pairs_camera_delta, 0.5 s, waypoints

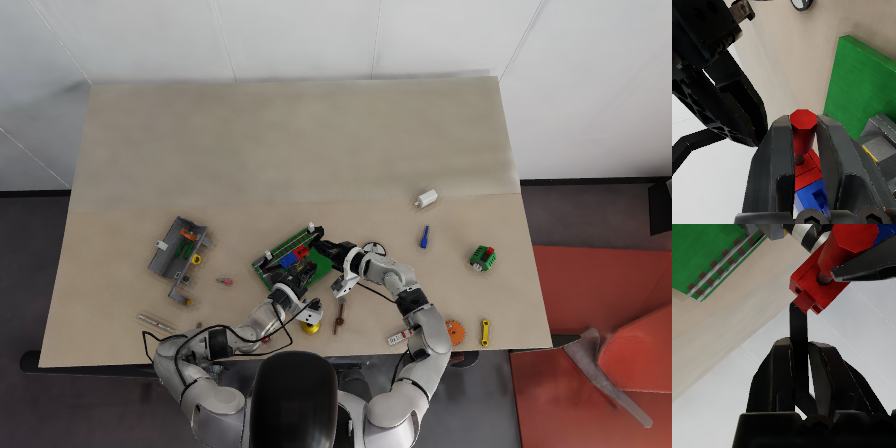R -42 47 1046, -79 -33 51, -57 12 -81, 10. L -54 104 1042, 56 -51 65, -35 57 75, 14. Camera 1092, 1 -38 -92

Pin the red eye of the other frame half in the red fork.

R: position x=-1 y=+0 z=-1 rotation rx=-0.2 ry=-0.1 rz=-0.2 grip=-10 | L: position x=-4 y=-6 z=+2 rotation rx=-0.3 ry=-0.8 rz=+0.3 grip=-14
